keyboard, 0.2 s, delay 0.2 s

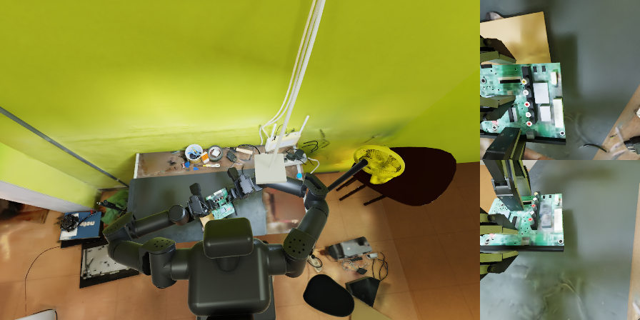R -46 1223 290, -38 91 -16, 83 41 37, 25. L -138 1236 246, 30 95 13, 86 -33 39, 47. Camera 1352, 1 92 40, 100 -1 0

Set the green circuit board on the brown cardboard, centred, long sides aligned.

R> a8 r1 s7 q1 x2 L> a7 r1 s8 q1 x3
